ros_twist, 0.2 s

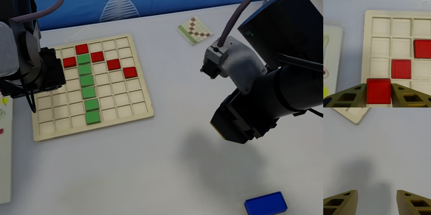R 213 -84 90, 40 29 -87, 57 -82 -1, 40. L 399 203 38, 52 2 -85, 4 -100 -1, 23. Camera -40 95 546, 53 -15 -84, -27 -96 0

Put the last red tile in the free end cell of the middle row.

right_twist: {linear: {x: 0.000, y: 0.000, z: 0.000}, angular: {x: 0.00, y: 0.00, z: 0.00}}
right_gripper: {position: 0.041}
left_twist: {linear: {x: -0.006, y: 0.010, z: -0.018}, angular: {x: 0.02, y: 0.05, z: -0.01}}
left_gripper: {position: 0.016}
